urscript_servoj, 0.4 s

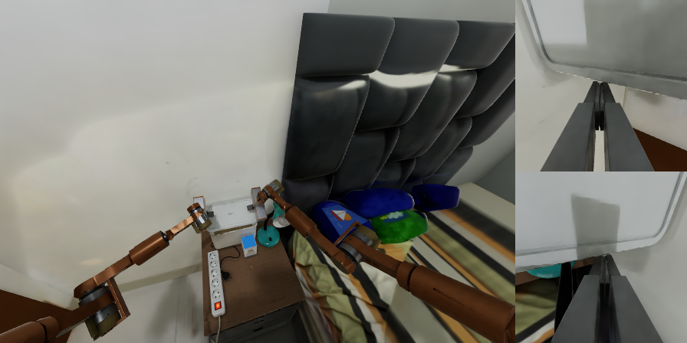R joints 162 -103 -105 -38 1 67 -65, 761 -12 200, 49 7 -87, 85 20 49, 0. L joints 43 91 -55 -75 2 86 26, 703 263 202, 48 14 -87, -85 -19 -50, 0. Base. Camera 161 2 938, 78 -2 -62, -2 -100 1
servoj([2.8195, -1.7940, -1.8397, -0.6662, 0.0210, 1.1663, -1.1277]) # right
rq_move(255) # right
servoj([0.7494, 1.5854, -0.9595, -1.3177, 0.0283, 1.4973, 0.4551]) # left
rq_move(255) # left
set_base([0.000, 0.000, 0.0000])

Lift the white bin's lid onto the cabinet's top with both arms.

servoj([2.6967, -1.7778, -1.8537, -0.9026, -0.0028, 1.2765, -1.1191]) # right
servoj([0.8158, 1.6098, -0.9275, -1.4216, 0.0855, 1.5655, 0.4160]) # left
